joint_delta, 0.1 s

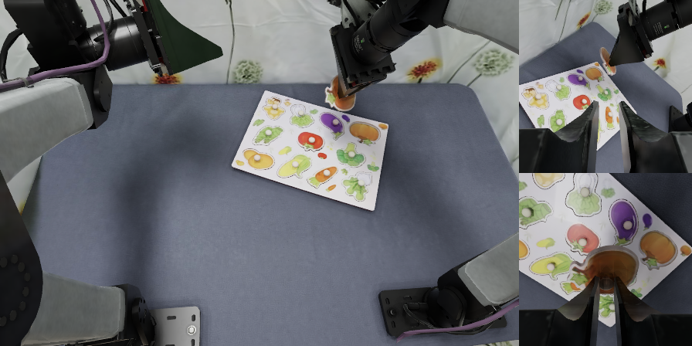R joints 20 97 85 -50 1 4, 364 -124 153, 43 13 -89, 26 -96 -1, 13. L joints 5 87 50 37 72 -33, 358 108 253, 37 -93 0, -78 -31 54, 18. Camera -25 77 565, 48 -7 -88, -8 -100 4

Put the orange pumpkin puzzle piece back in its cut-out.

R479543513446477341487 L500500500500500500501
